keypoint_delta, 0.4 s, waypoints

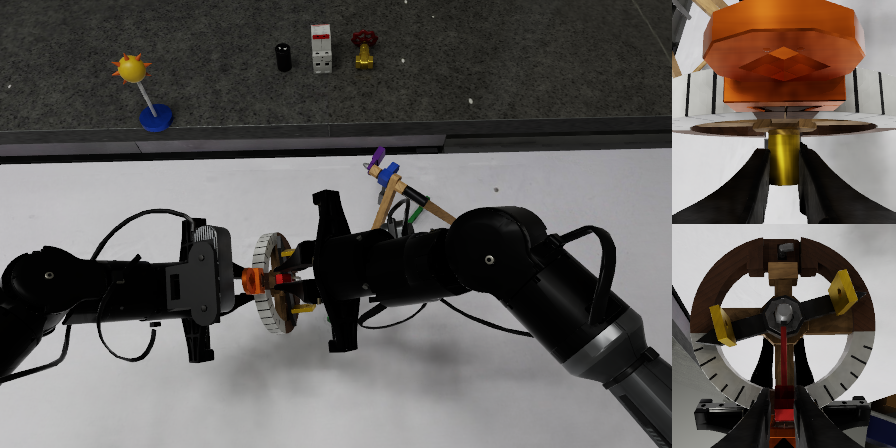R -51 454 182, -72 68 15, 11 32 -94, 9. L -100 511 196, 69 65 30, 10 33 -94, 16. Camera 710, 0 88 48, 100 0 0

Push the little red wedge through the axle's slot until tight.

R501502501501504491499498509 L500500500498495515501506485
